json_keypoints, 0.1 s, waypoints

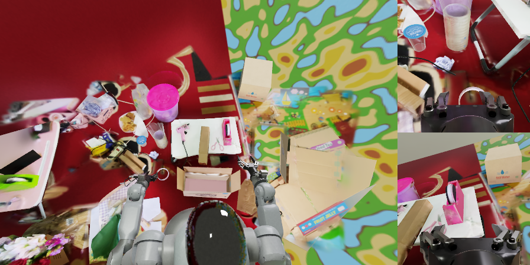R 490 -271 346, 86 16 -48, 3 -97 -26, 91. L 458 356 163, 62 -12 -78, -15 -99 3, 59. Camera 43 35 1579, 46 -1 -89, -3 -100 0
{"right": {"points": [386.5, -289.3, 404.4, 488.2, -217.1, 360.6, 491.5, -324.0, 332.1]}, "left": {"points": [384.2, 369.7, 256.2, 452.5, 316.7, 164.1, 464.0, 394.9, 161.6]}}

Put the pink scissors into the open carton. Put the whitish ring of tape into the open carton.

{"right": {"points": [415.0, -253.9, 400.3, 513.1, -188.6, 344.5, 510.1, -287.3, 317.4]}, "left": {"points": [407.3, 366.6, 208.4, 459.4, 326.3, 103.1, 467.1, 389.6, 102.0]}}
